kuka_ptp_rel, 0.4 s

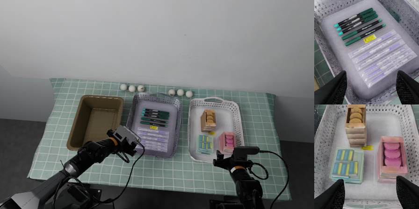R joints 4 39 -22 0 31 3, 215 -283 167, 70 5 -71, 6 -100 -1, 61. L joints -29 67 -35 -17 20 18, 251 120 165, 57 -40 -72, -58 -81 -1, 59. Camera -30 0 980, 49 2 -87, 8 -100 2

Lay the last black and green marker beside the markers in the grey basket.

END
